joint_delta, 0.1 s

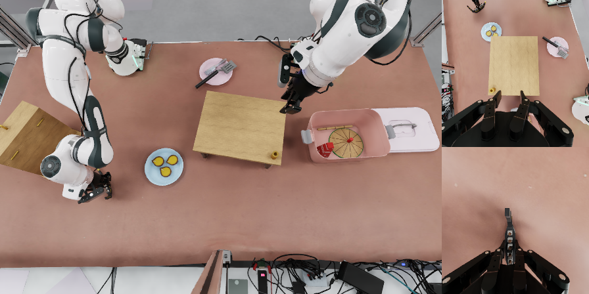R joints 20 47 -23 -94 24 136 -46, 680 -532 16, 0 0 -100, 52 -85 0, 24. L joints -18 -4 -8 -112 -14 110 79, 475 236 382, -5 -24 -97, -98 18 0, 50. Camera 869 35 1046, -34 -2 -94, 0 100 -2

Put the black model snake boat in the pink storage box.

R502496498500498496502476 L500500500500500500500499
